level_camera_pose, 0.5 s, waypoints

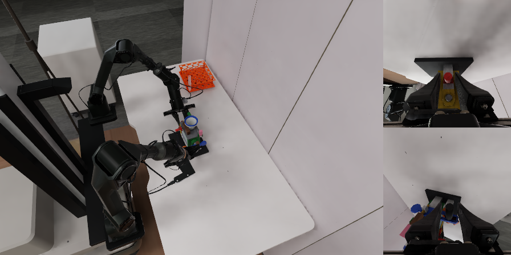R -23 871 526, 18 89 41, -87 34 -36, 35. L -44 903 751, 24 76 -60, 92 1 38, 30. Camera 959, 0 78 63, 100 0 0
R494718381518589541413534464035 L489726438524576440592501538030

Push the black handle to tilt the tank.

R494718382518589541413534464000 L489726438524576440592500538000
